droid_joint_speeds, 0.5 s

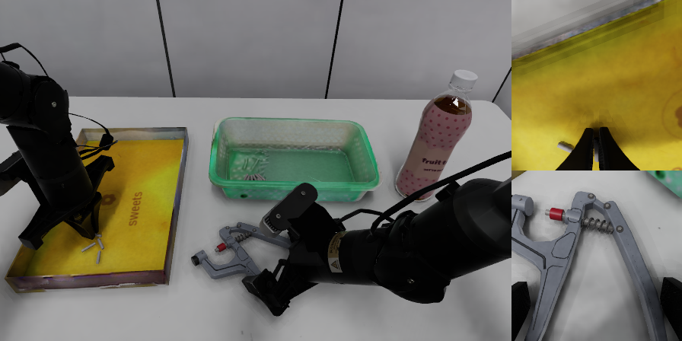R joints 40 114 -38 -16 -24 7, 289 -29 16, 44 54 -72, 77 -64 -1, 98. L joints -10 111 -64 1 46 -83, 335 253 21, -2 1 -100, 96 -29 -2, 3. Camera 15 2 445, 73 0 -68, 1 -100 1

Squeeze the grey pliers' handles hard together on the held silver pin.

[0.00, 0.00, 0.00, 0.00, 0.00, 0.00, 0.00, -0.06, -0.09, -0.09, 0.00, 0.18, 0.36, 1.00]
